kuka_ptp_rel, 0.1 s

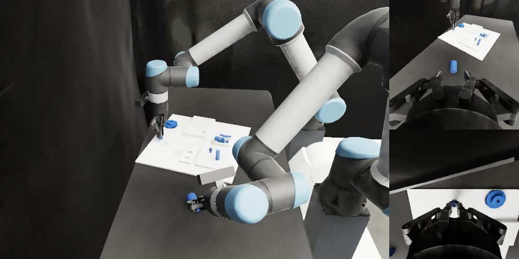R joints -174 -55 88 -124 -89 21, 655 -40 52, 1 1 -100, -26 -97 -1, 14. L joints -157 -74 124 -141 -138 88, 452 393 116, 31 -67 -67, -91 -42 0, 59. Camera 441 1030 771, 5 -84 -55, -100 -7 0

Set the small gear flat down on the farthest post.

R: PTP_REL {A1 0.00, A2 0.17, A3 0.10, A4 -0.27, A5 0.00, A6 0.00}
R: GRIP(0.0)
L: GRIP(59.7)
